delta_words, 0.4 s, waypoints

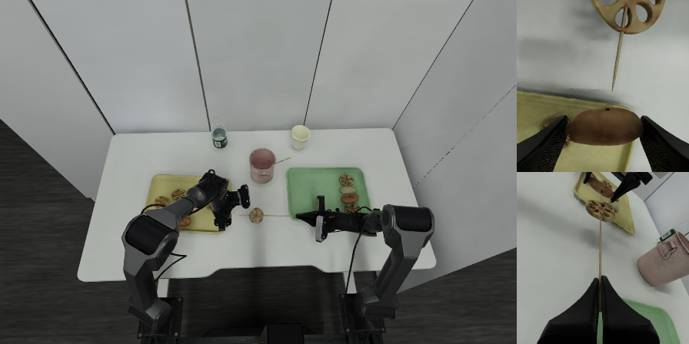R 157 967 392, -87 40 29, 0 -59 81, 1. L -99 974 400, 5 100 1, 8 1 -100, 71. Camera 1034, 1 86 50, 100 -2 0

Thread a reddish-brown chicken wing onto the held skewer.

R right 0 close 1 L right 10 near 2 tipnear 1 ccw 1 close 2
